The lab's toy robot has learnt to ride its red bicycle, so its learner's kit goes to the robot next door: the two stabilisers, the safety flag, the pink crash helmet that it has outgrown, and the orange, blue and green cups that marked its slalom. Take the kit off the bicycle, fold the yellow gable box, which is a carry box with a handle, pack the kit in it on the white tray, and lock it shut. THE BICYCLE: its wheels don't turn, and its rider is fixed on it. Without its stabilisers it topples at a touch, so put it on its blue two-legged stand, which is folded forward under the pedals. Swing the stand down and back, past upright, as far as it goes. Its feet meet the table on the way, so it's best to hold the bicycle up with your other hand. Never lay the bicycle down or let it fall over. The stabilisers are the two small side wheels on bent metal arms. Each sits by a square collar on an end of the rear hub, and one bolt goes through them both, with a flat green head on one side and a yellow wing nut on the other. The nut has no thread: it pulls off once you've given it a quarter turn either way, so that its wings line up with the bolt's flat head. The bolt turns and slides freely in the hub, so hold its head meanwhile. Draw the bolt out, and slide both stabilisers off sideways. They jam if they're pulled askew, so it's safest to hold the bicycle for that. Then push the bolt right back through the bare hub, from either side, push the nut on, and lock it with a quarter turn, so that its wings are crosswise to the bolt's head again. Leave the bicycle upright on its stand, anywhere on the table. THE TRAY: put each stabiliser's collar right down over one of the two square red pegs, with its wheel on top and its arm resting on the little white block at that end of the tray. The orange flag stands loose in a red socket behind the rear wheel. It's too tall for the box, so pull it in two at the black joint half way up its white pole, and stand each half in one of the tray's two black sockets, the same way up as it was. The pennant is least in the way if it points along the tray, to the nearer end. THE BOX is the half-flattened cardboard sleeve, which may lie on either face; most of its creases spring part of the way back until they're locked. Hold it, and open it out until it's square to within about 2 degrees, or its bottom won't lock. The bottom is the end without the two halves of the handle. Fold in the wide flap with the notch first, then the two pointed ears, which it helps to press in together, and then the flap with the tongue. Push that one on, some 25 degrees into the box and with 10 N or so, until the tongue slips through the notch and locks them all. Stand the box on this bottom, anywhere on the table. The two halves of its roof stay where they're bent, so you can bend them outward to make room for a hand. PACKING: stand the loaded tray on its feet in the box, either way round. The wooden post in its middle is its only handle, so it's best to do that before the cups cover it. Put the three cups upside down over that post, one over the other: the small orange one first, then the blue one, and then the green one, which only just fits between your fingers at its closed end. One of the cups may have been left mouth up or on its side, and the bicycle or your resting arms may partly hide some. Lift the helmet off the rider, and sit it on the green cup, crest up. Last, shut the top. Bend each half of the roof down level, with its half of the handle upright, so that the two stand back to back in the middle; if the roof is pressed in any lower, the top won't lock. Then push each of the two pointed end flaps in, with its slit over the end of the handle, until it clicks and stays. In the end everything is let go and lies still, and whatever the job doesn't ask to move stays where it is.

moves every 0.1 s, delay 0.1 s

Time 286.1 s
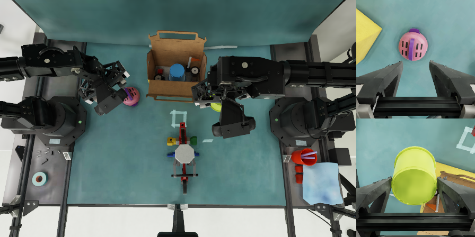C577 R529633297518598511403520484064 L446658309513599501419512443036

R483493522497504501490 L498512507500501502500
R477494523496504502490 L498514508500502502500
R472494528496505503490 L499517508500501503500
R482496523497504502490 L498512506
R481499522497504502490 L498512506500501503500
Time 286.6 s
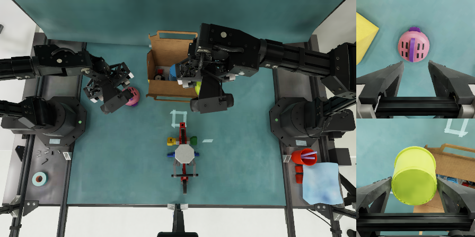C577 R519631307516599506402517491064 L446663311510599501417509445035

R477502523497504504490 L498514507500502503500
R472503528496504505490 L498517508500502503500
R482502522497503503490 L498512506
R483503523498504503490 L498512506500501502500
R480505525498504504490 L497514507500501503500
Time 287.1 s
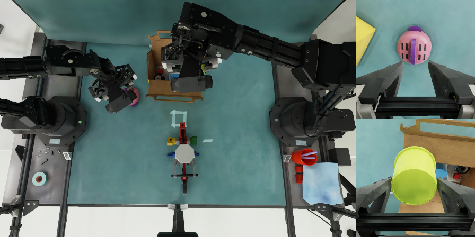C577 R508633317512599500401512497064 L447669313507600501415506447035

R478507528498505505490 L498515508500501503500
R486505524498504504490 L497511507
R490502522499503504490 L497509505500501502500
R490502519499503504490 L497509505
R491502518500503503490 L497509504
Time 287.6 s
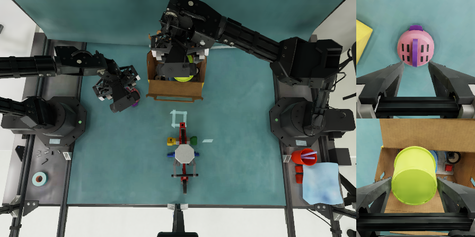C577 R501638325508600498400508503064 L448674315504600501414504449035

R494501517500503503490 L497507505499500501500
R495499514500502503490 L496506504
R497497512500502503490 L496505504500500501500
R498497511 L497504503
R498497510 L497504503500501501500
